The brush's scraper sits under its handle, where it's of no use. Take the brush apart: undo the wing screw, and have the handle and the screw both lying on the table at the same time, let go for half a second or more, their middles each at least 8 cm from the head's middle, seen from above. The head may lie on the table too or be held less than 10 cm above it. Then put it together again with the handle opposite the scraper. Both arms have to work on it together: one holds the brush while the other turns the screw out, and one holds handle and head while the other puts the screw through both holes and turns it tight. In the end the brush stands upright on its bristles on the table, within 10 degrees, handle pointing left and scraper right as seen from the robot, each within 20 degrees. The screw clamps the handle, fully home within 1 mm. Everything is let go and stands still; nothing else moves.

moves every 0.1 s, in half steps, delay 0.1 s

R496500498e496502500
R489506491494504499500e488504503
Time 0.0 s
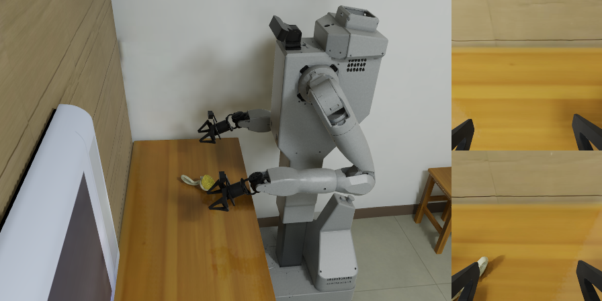C534 R466787700407535487487503599089e624780714 L481792583408537491490499599089e639779604

R476510479488508501500e476510504
R463516466484512498500e459516506
R454520463484514496500e447520509
R450524455482514494500e438522512
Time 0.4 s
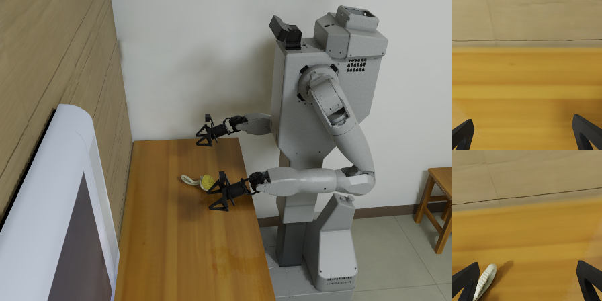C534 R462790694407536489493513599089e619782714 L481792583408537491490499599089e639779604

R453534449481516490500e432520513
R457544445481518486500e428520513
R463552446486518482500e426518515
R471556449488516479500e426514515
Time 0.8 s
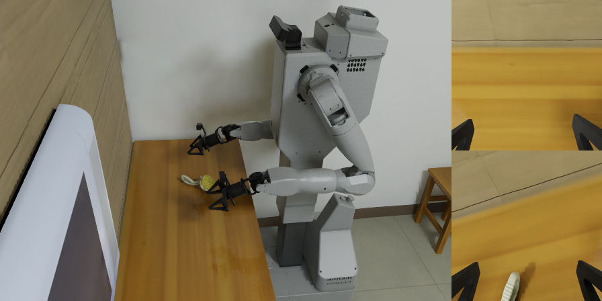C534 R454798682410543495507527596089e607786716 L481792583408537491490499599089e639779604

R479556454492514475500e428512515
R486556462496514476500e432508513
R491550469498512478500e440506512
R498544480502510480500e451504511
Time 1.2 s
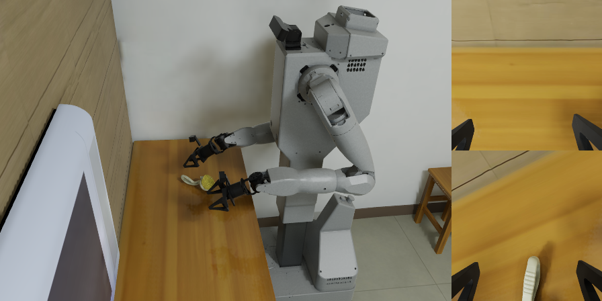C534 R452810671419558500522530593089e594788718 L481792583408537491490499599089e639779604

R499534490504508484500e465502510
R498520498503504492500e477500508
R498508504e491500505
R501506508
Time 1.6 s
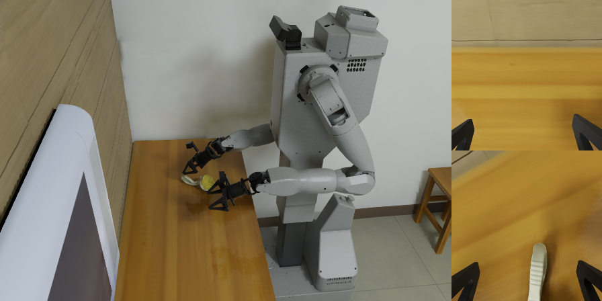C534 R451816667424565503527527592089e587789719 L481792583408537491490499599089e639779604

R501504506
R501506506
R501506506
R503506506
R502504504
hold
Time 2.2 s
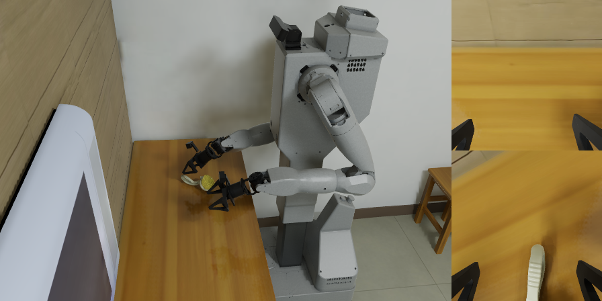C534 R451816668424565504528527592089e587789719 L481792583408537491490499599089e639779604

hold
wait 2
R490522503500500498478
R481538504500500500478
R478540504498500500489e502502462
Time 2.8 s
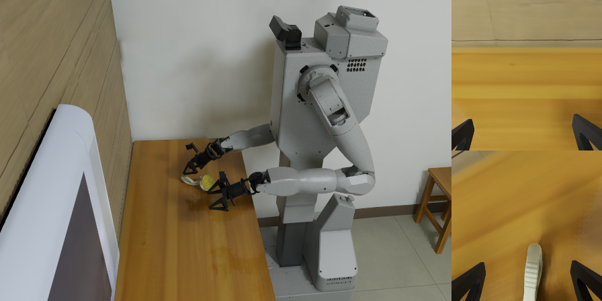C534 R451819669425566504529526592072e587789718 L481792583408537491490499599089e639779604

R486518503e513502453
R492516497498502498479
R498522478498496498479
R493524493500498500489e505500468
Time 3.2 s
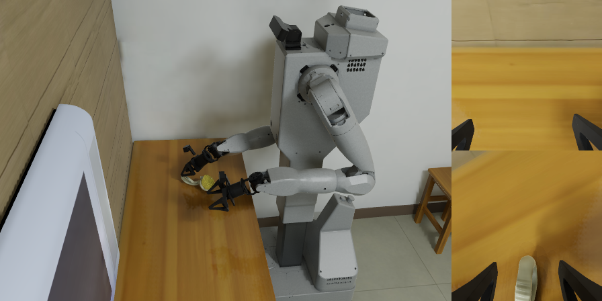C534 R448824670425566505529526592050e587789714 L481792583408537491490499599089e639779604

R490516501e508500465
R494512497
R500514484
R497514494
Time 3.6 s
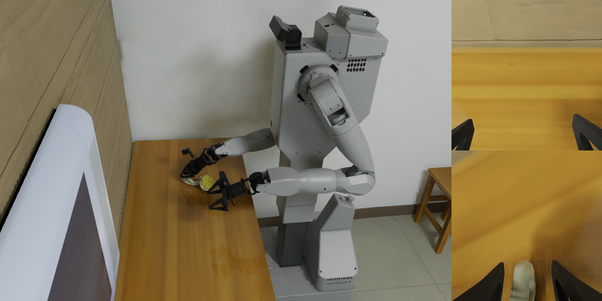C534 R446827671425565505529526592044e587789710 L481792583408537491490499599089e639779604

R492514497e500500478
R492504499e502500476
R499500494
R503500490
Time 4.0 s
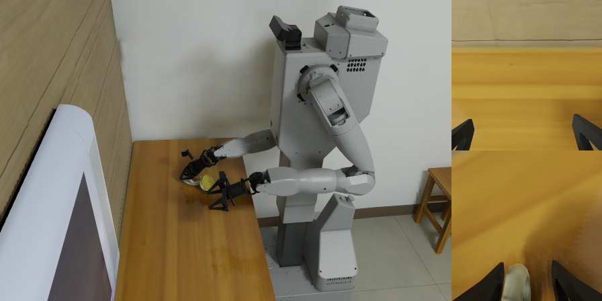C534 R445830672425566505529526592044e587789708 L481792583408537491490499599089e639779604

R501498492
R501498494
R500500496
R500500496
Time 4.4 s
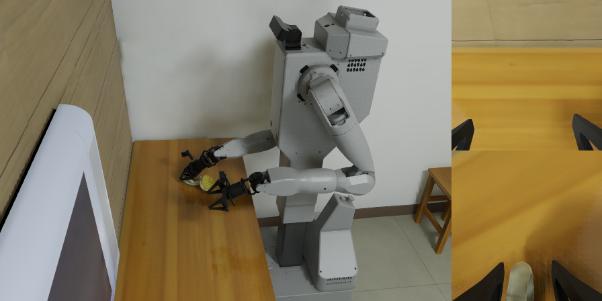C534 R445830671425566505529526592044e587789707 L481792583408537491490499599089e639779604

hold
hold
R500500500500500498460
R500500500500500498460
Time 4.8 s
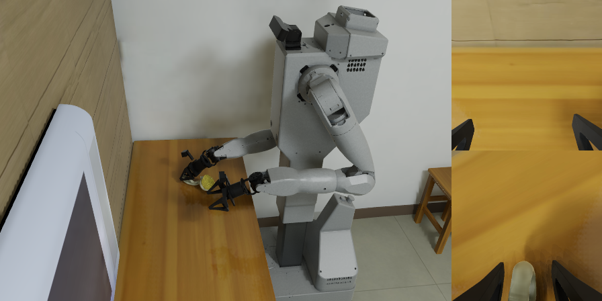C534 R445830670425566504528526592029e587789707 L481792583408537491490499599089e639779604

R500500498500500500471
R498498502500500500481
R498498502500500500481
R500500502500500500481
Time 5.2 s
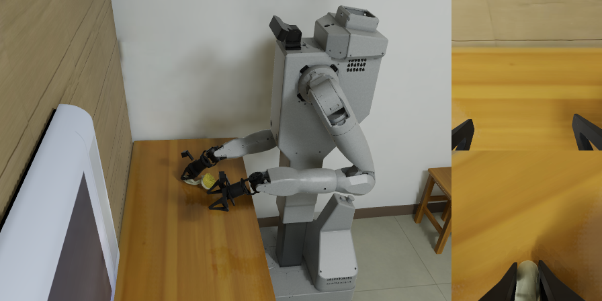C534 R445830670425566504528526592019e587789707 L481792583408537491490499599089e639779604

R500470496500498502490 L499500506508508499500
R499440492498498504490 L499502512514514497500
R495420491497496506490 L497502510516518498500
R497428474495490514490 L497502508516518498500
R496434459492484521490e511500511 L495500512519520496500
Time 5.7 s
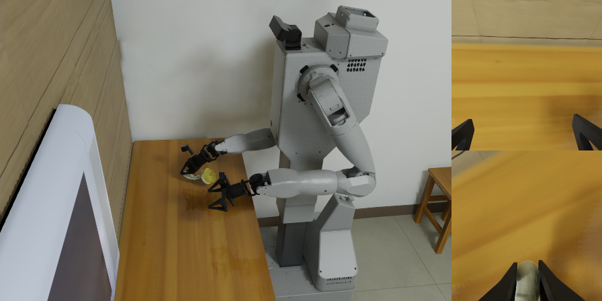C534 R445819668423564501525528593019e588789707 L481793586408539504500489599089e638779601

R498448460494484519490e509500513 L497502510517516496500
R501454466494486519490 L495502510516518498500
R500448460492482523490 L495502512520522498500
R499456470494486519490 L495504508514516497500
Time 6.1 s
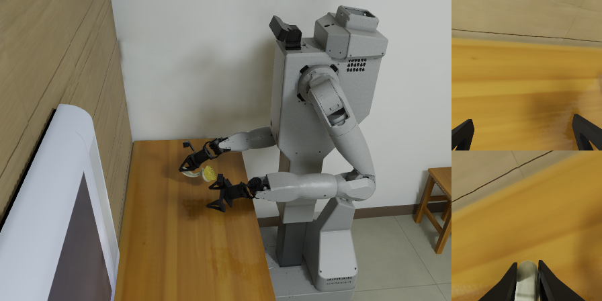C534 R444808659415552488509537593019e589789709 L480793589411539523513475596089e636780595

R503458468494486519490 L495502506514516497500
R504450458494482523490 L497502514521520496500
R505460466494486518490 L497504510517516496500
R505460470494486519490 L494502503514516497500
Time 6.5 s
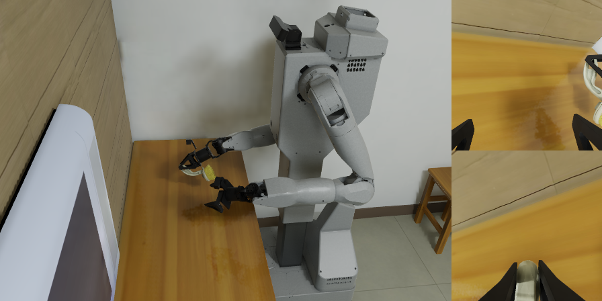C534 R445799650411538476493541591019e589789714 L480793592416536539525462589089e633780589

R506448460491482525490 L495500512521522496500
R505460470496486520490 L495502508514516497500
R505460470496486518490 L494502503512514497500e481498452
R508446461491482525490 L497502514521522496500e477496445
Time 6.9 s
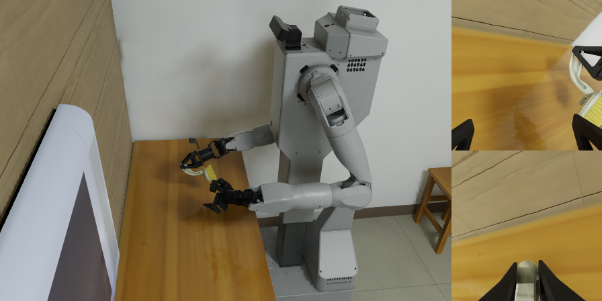C534 R447791642410524464477544587019e589788719 L479793594422532554535450579089e629781582

R505456470494486519490 L499506508514518497500
R509460471494486519490 L494502501512516497500
R512448461491482525490 L495500514521520496500
R509458471494486519490 L495502510516516498500
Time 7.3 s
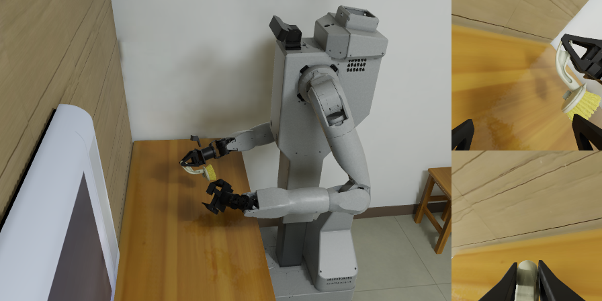C534 R449783636412509454462544581019e587788721 L480793597431526567544441568089e625781575

R511460473494486519490 L492502501514516497500e473492449
R516450463491482525490 L497500512521522496500e466490440
R511462475496488518490 L498504504512516497500
R513462473494486519490 L492502499512514497500
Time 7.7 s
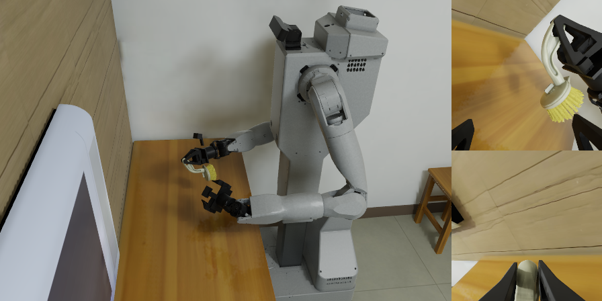C534 R453774628418494444447542574019e585788724 L479794600441517579550431552089e620780567

R520450464491480527490 L497500514522522496500
R512464477494486519490 L495504510515516495500e468492459
R510468481496490516490 L490502499510512497500e468488455
R514466477494488518490 L496494502514516499500
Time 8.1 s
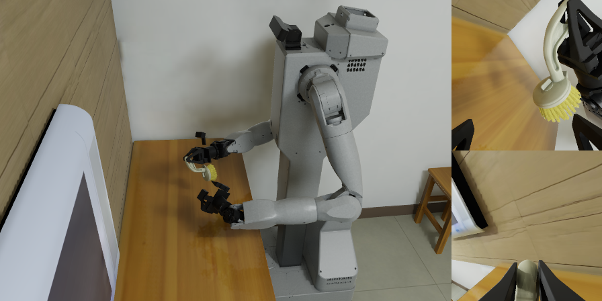C534 R456767622426479436433536565019e581788725 L479793603452508587554424537089e613779561

R517464476494486519490 L494502503514516497500
R507476487497492512490 L492500501508508499500
R500490498 L495498506514514499500e467492470
L497498512522522496500e450490463
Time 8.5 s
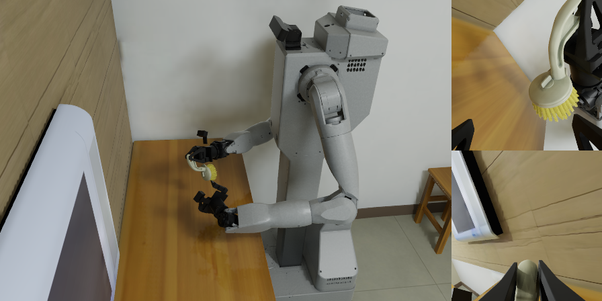C534 R459762619432472432427532560019e579788725 L479793604460500592556421525089e607778557

L489504507523526494500
L484496502522524498500
L486494501514514499500
L489498505512512497500
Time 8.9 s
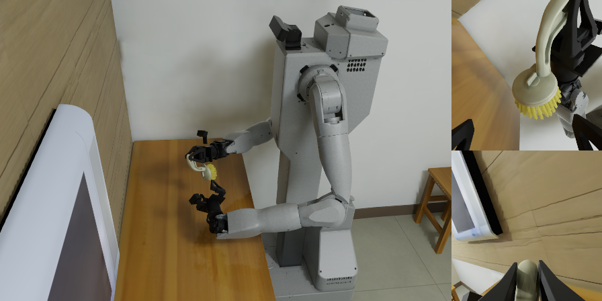C534 R459762619432472432427532560019e579788725 L478794607476486596557418501089e597777552

L497500508519518496500e453492483
L495504508514516497500e454490481
L488498501514514499500
L488492497520518498500
